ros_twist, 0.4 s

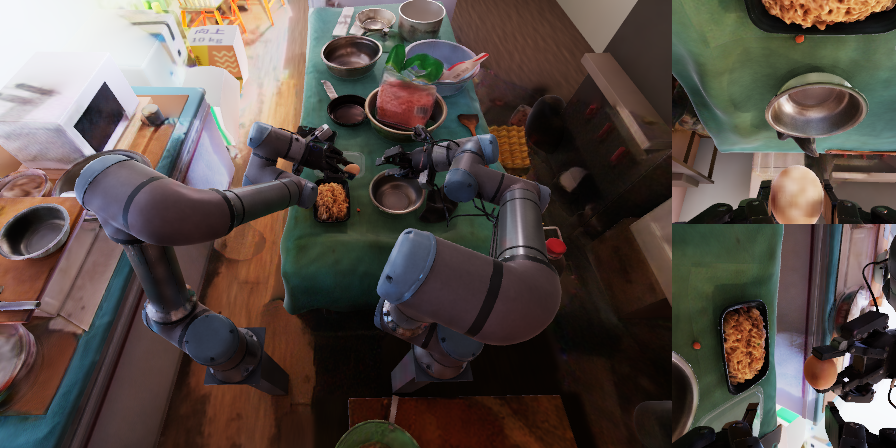R 491 -155 634, 33 76 -55, 1 58 81, 56. L 498 -54 613, 0 -86 -51, 100 0 0, 42. Camera -194 -15 1405, 53 1 -85, -1 -100 -2

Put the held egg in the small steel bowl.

right_twist: {linear: {x: 0.025, y: -0.282, z: 0.012}, angular: {x: -0.09, y: 0.23, z: -0.31}}
right_gripper: {position: 0.056}
left_twist: {linear: {x: -0.028, y: 0.260, z: 0.011}, angular: {x: 0.22, y: 0.09, z: 0.15}}
left_gripper: {position: 0.025}
